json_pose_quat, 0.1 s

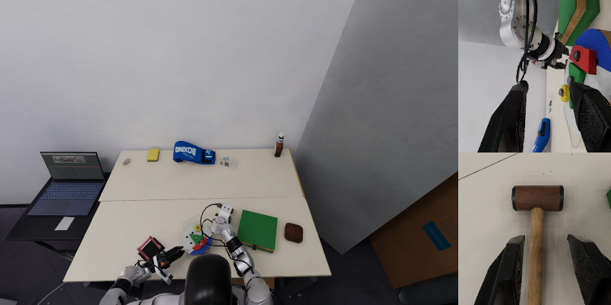R 402 -41 43, 64 -22 -74, -40 -91 -8, 36. L 214 152 128, 47 -88 0, -10 -6 -99, 34. Camera -62 -44 1023, 69 -2 -73, -3 -100 0
{"right": {"position": [0.402, -0.041, 0.043], "rotation": [0.038, 0.909, -0.206, 0.360], "gripper": 0.036}, "left": {"position": [0.214, 0.152, 0.128], "rotation": [0.132, -0.213, 0.673, -0.696], "gripper": 0.034}}

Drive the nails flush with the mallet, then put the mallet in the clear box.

{"right": {"position": [0.408, -0.041, 0.049], "rotation": [0.038, 0.903, -0.208, 0.373]}, "left": {"position": [0.209, 0.175, 0.106], "rotation": [0.149, -0.171, 0.690, -0.688]}}
